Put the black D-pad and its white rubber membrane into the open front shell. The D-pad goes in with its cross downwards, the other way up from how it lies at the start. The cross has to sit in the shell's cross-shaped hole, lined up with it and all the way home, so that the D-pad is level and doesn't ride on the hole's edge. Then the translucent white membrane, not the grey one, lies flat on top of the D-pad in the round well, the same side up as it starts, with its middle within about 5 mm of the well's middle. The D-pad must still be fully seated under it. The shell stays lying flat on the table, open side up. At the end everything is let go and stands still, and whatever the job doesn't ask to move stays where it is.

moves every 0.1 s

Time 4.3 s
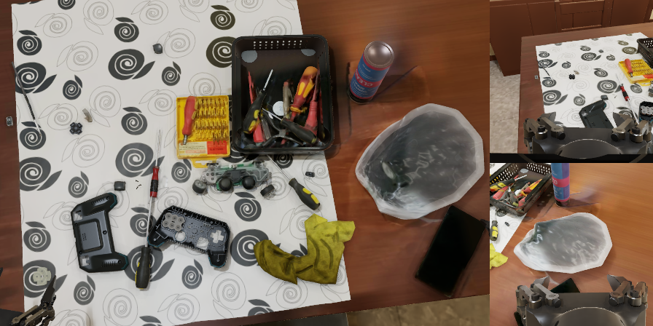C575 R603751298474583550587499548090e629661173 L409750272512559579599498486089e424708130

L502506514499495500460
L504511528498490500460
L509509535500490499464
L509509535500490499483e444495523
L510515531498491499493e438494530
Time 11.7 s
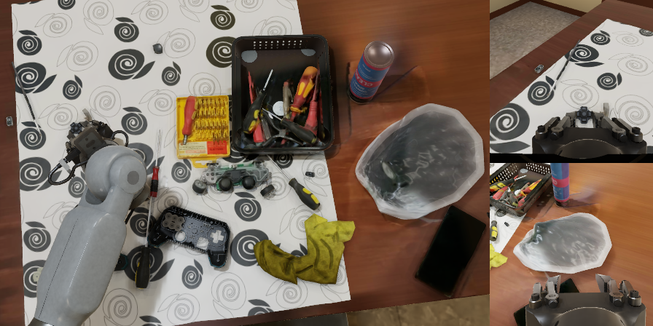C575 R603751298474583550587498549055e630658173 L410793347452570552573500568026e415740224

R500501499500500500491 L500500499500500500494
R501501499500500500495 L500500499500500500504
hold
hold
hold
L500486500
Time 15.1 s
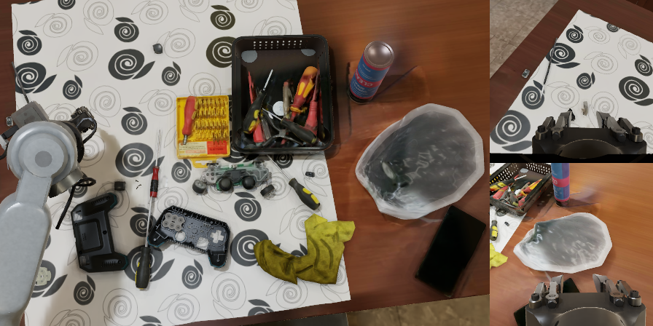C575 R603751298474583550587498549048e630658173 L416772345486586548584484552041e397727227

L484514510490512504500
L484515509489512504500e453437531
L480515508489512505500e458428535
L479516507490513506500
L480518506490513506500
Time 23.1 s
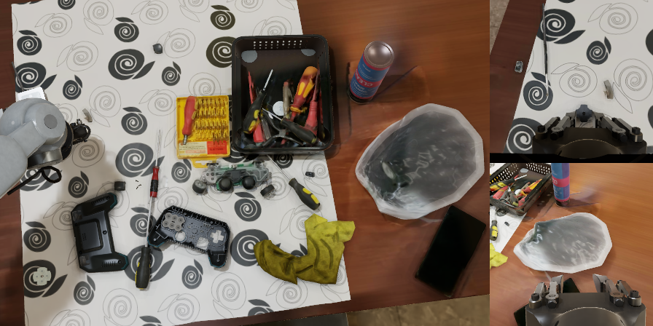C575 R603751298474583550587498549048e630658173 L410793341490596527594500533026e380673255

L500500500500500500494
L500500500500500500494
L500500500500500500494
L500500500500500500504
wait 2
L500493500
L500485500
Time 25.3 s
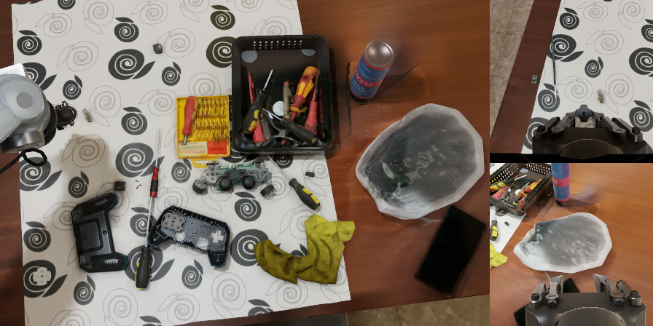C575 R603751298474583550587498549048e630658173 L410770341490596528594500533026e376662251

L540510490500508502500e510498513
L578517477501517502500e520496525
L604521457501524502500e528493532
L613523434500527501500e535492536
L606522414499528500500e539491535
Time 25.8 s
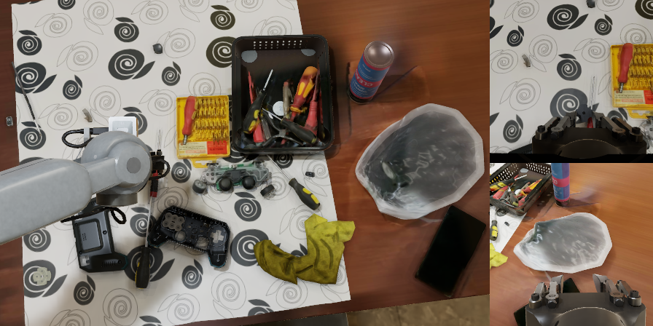C575 R603751298474583550587498549048e630658173 L454780322497595532600503500026e388660265

L588517402498527499500e540490531
L564511403497524498500e537490526
L542506418497519498500e530492519
L521502448498511499500e519495511
L507499479499504500500e508498504
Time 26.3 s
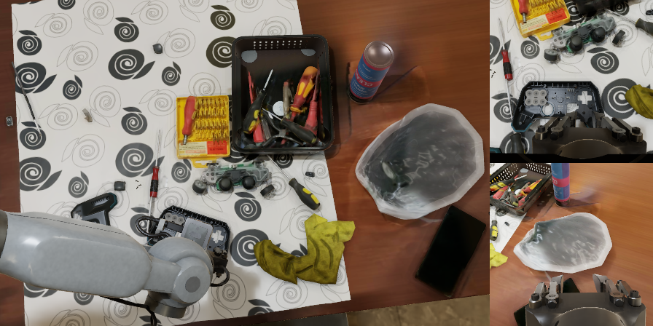C575 R603751298474583550587498549048e630658173 L480784285509596527595500469026e403657276

L501498498
L501499502
L502499502
L502499502
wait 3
L502501507
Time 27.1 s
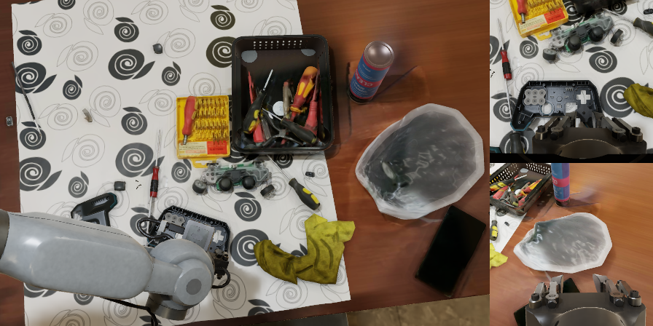C575 R603751298474583550587498549048e630658173 L481784285509596527595500468026e403657276

L505502513
L506506514
L504508511
L502508506
L502507503
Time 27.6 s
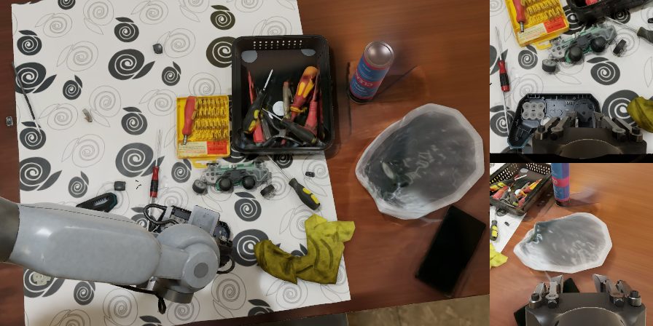C575 R603751298474583550587498549048e630658173 L482787291509596528595500469026e406658277

L502508501
L501508500500499500500
L500507500
L500507499
L500506500
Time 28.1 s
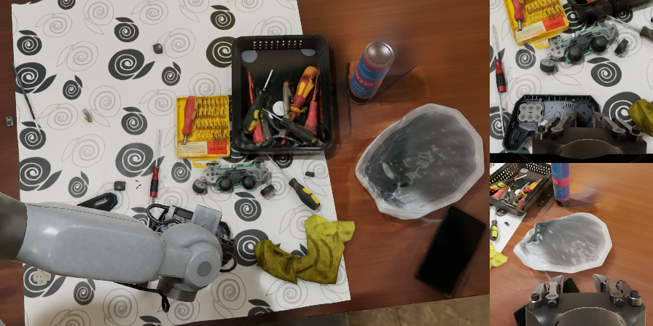C575 R603751298474583550587498549048e630658173 L483789292508596528595500470026e407660278

L500505499
L500505499
L500504498
L500502498
L500502499
L500502499
L500501498
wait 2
L500502499
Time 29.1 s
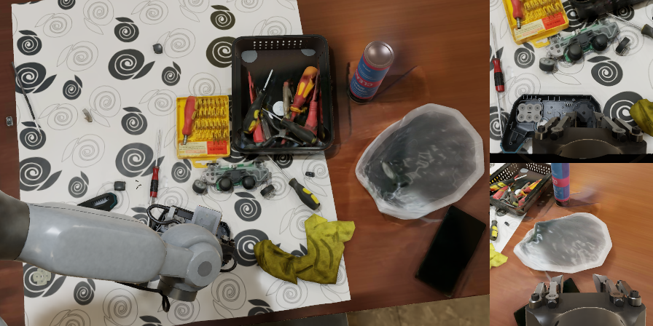C575 R603751298474583550587498549048e630658173 L483791291508596528595500470026e407661278

L500503499
L500503499
L500502501
L500502501
L500503501
L500504501
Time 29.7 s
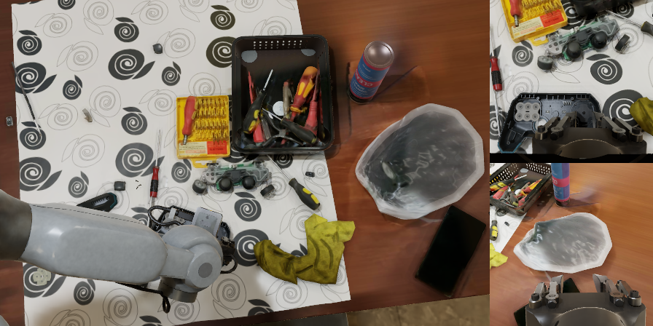C575 R603751298474583550587498549048e630658173 L483792291509596528595500469026e407662278

L500503501e496506498
L499503500e496506498
L499503500
L499503500
L498503500
L498503500
L499503500
L499503500
L498503500
L498503500
L498503500
L499503500
L499503500
L498503500
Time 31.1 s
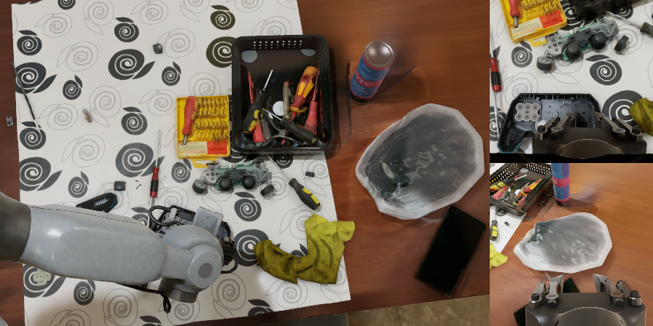C575 R603751298474583550587498549048e630658173 L483792291509596528595500469026e407663278

L499501500499500500514
L499500500499500500507
hold
hold
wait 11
L499495500
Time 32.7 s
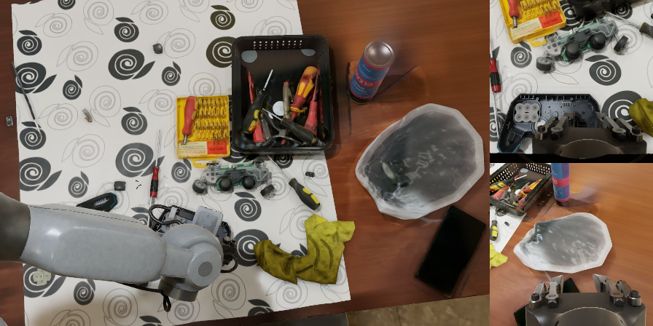C575 R603751298474583550587498549048e630658173 L483792291509596527595500469031e406663278

L499489500
L500480501
L501475501
L501464501
L501455501
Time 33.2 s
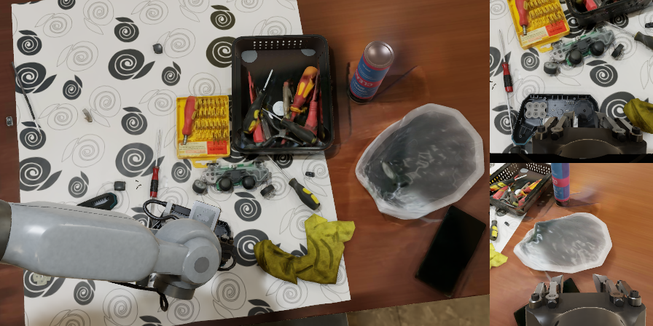C575 R603751298474583550587498549048e630658173 L482780291508596526595500470032e404656276

L502470502
L502490501
hold
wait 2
L494499503501499501500e497498498
L477501510502498502500e490492493
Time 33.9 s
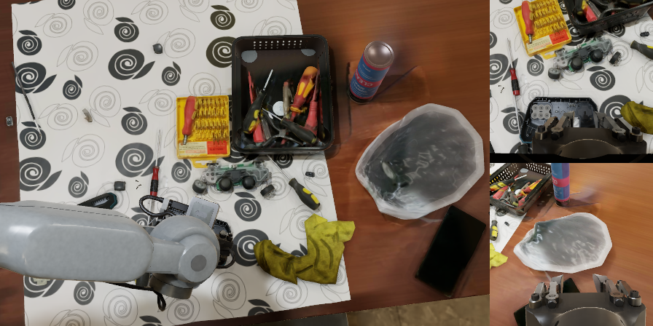C575 R603751298474583550587498549048e630658173 L481775292508596528595501470032e400650273

L454502517503496504500e480484485
L431502521504494506500e472478476
L416501519504492506500e466474468
L405500512503491506500e463473460
L402499502502490505500e462475453
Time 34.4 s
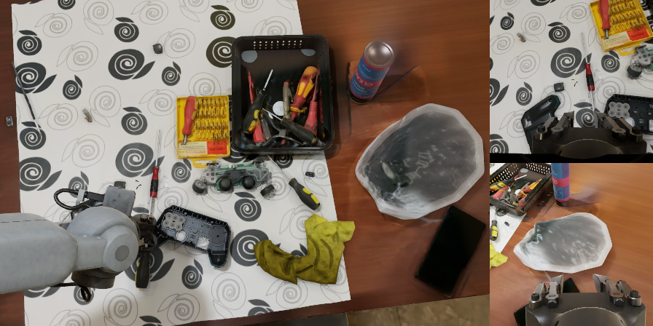C575 R603751298474583550587498549048e630658173 L441776299495594534598511482032e386640258

L405500490501489503500e462479447
L414502478500489501500e464485444
L427506467499490499500e468492443
L444509461498491496500e472498444
L462512458498491495500e477504448
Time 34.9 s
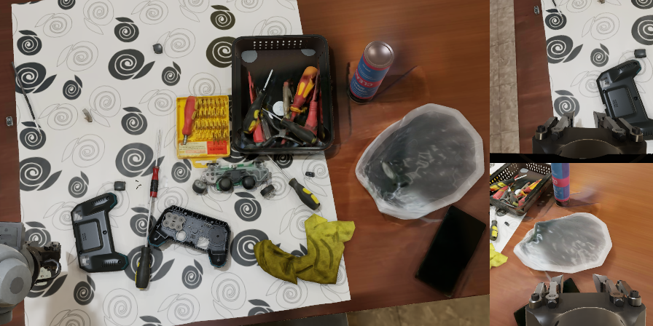C575 R603751298474583550587498549048e630658173 L404779284491594532600509500032e370635230

L477513461498493494500e482508456
L491513466498495493500e487509464
L496510475498496495500e491509473
L500506485499498496500e495506484
L501502495e498501494
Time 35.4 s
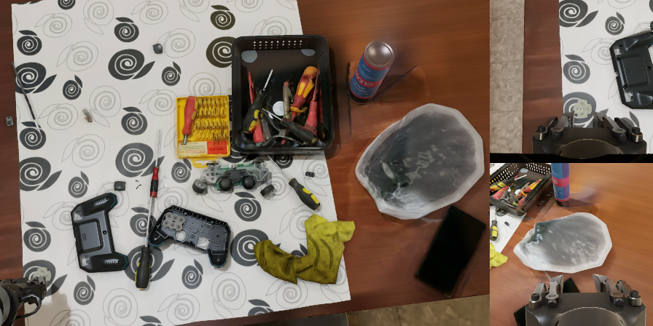C575 R603751298474583550587498549048e630658173 L400784271498596528600500507032e364639215

hold
L500499502
L500499502
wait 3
L499505503500500501514
L499511505500500500514
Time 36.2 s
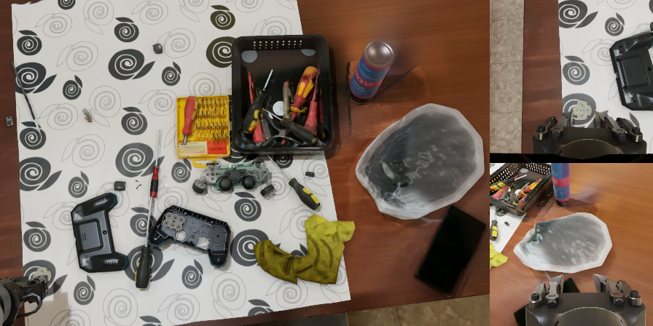C575 R603751298474583550587498549048e630658173 L401785272498596529600500507040e364640215

L498515503500500500510
L497514502e495520496
L498509501e495517491
L499508500
L499508501
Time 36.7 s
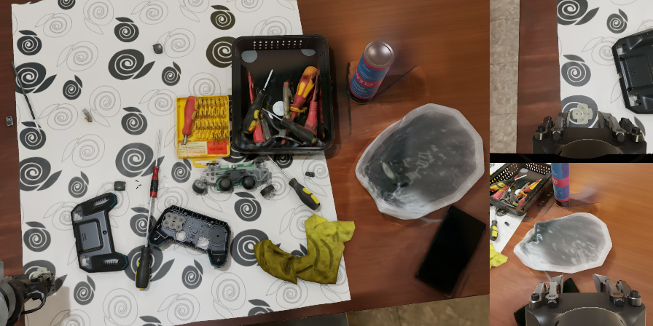C575 R603751298474583550587498549048e630658173 L400790273498596529600500507046e362647214

L498509499
L498507500e498508499
L499505499e498508496
L499504499
L499504499
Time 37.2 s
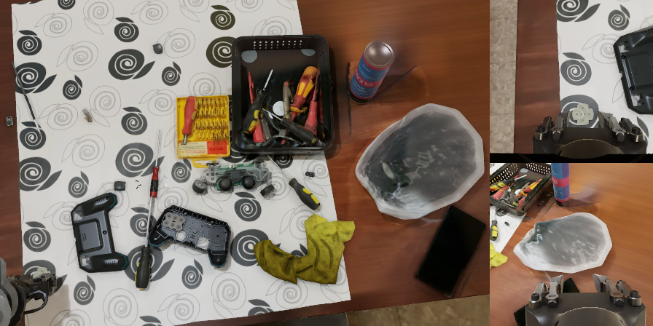C575 R603751298474583550587498549048e630658173 L400792273498596529600500506046e362649215

L499505499
L499506499
L498505498
L500500500500500500500
L500500500
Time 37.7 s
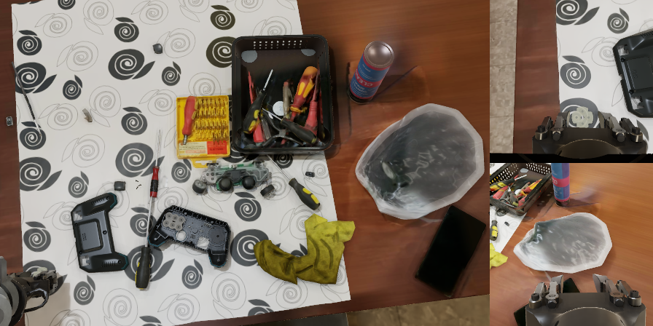C575 R603751298474583550587498549048e630658173 L400792275498595530600500506046e362649215

L500498498
L500497498
Le500499498
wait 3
L500501499
L500503499
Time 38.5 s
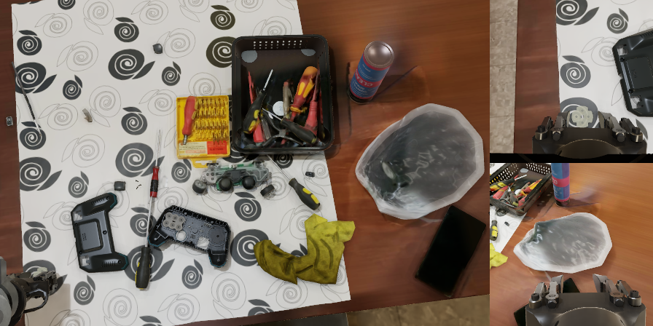C575 R603751298474583550587498549048e630658173 L401792274498595530600500506046e362649214

L500502499
L499501500
hold
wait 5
L499499498500500500494
L498498497500500500494
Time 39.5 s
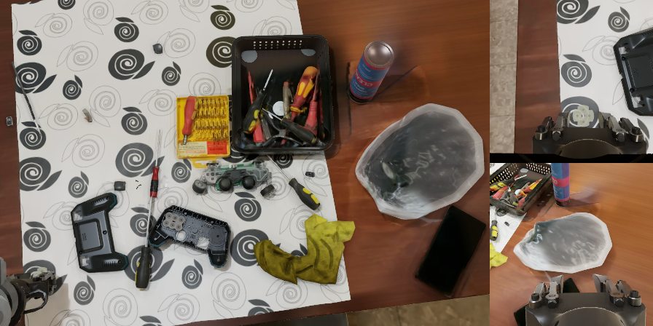C575 R603752298474583550587498549048e630658173 L400792274498595530600500506043e362649214

L499498496500500500488
L501499498500500500488
L501500499500500500488
L501500500500500499488e499503495
L501500499500500499488e499503495
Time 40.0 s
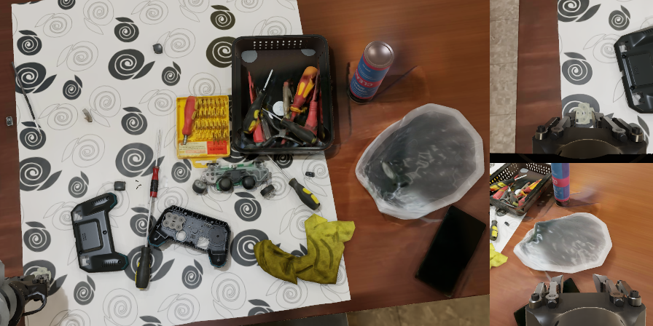C575 R603752298474583550587498549048e630658173 L400792273498595530600500507024e362650213

L500499500500500500488
L500499501500500500488
L501500500500500500490
L501500500500500500492
L501500499500500500495
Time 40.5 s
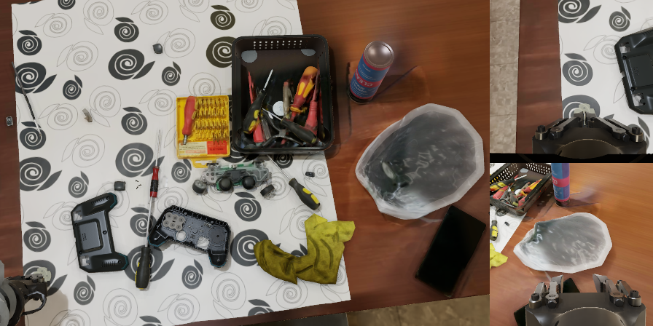C575 R603752298474583550587498549048e630658173 L400792273498595530600500507003e362650212

hold
hold
hold
hold
L499500500499500500540
L499500500498500500540
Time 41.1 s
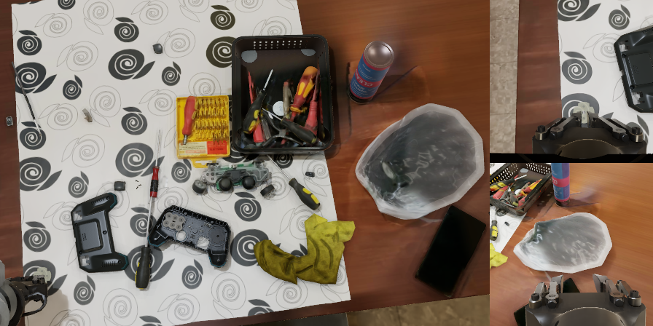C575 R603752298474583550587498549048e630658173 L400792273498596529600500507020e362650212

L499500502499500500535
L499501501500500500516
L500502500499500500506
hold
L500501501e499504497
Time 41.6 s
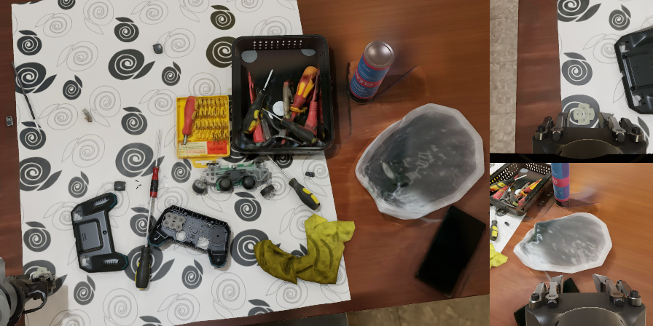C575 R603752298474583550587498549048e630658173 L400792273498596529600500506045e362650214

L500502500e499504497
L499503500
L499502500
L499502501
L500502501
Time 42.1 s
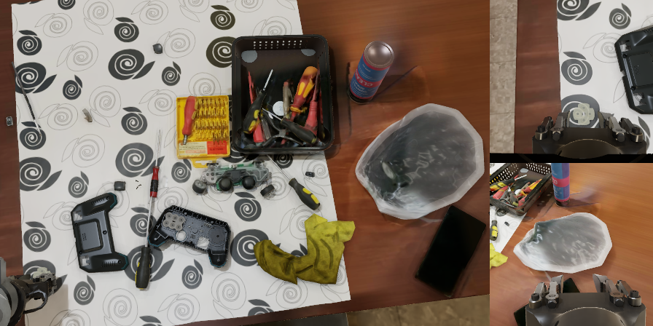C575 R603752298474583550587498549048e630658173 L400793273498596529600500506046e362651213

L499503500
L499504498
L500500500500500500500
hold
L500497500
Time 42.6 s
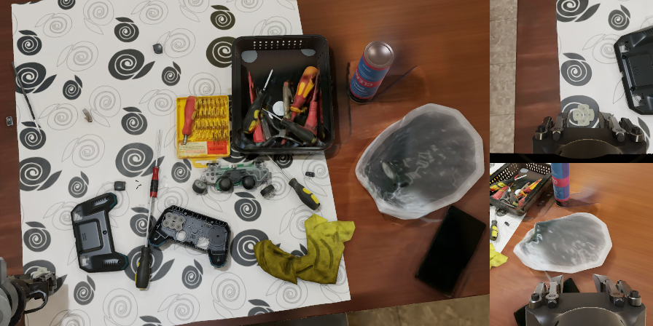C575 R603752298474583550587498549048e630658173 L400792274498596529600500506046e361651213

L500495501
L501497501e500499498
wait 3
L501501498
L501502496
L501503497
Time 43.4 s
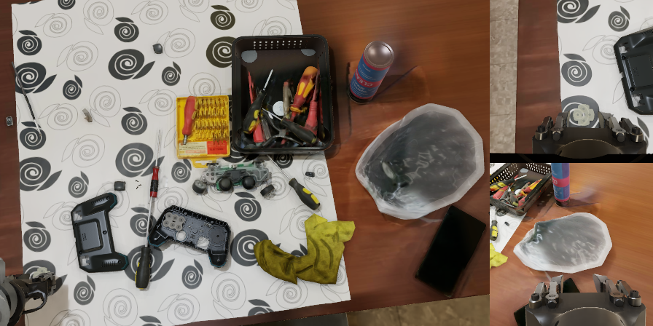C575 R603752298474583550587498549048e630658173 L400792273498596529600500506046e361651212

L501503498
L500502500
L499502501
L499502501
hold
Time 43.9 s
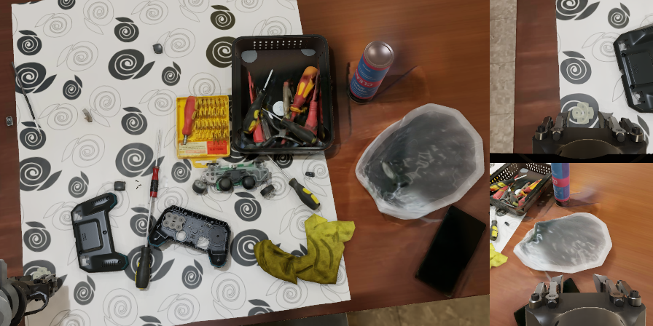C575 R603752298474583550587498549048e630658173 L400793273498596529600500506046e361651213

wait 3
L499502500
hold
L499501498
L499501498
L499501498
L499501498
L499501498
L499501498
L499501498
L499501498
L499501498
L499501498
L499501498
L499501498
L499501498499499500494
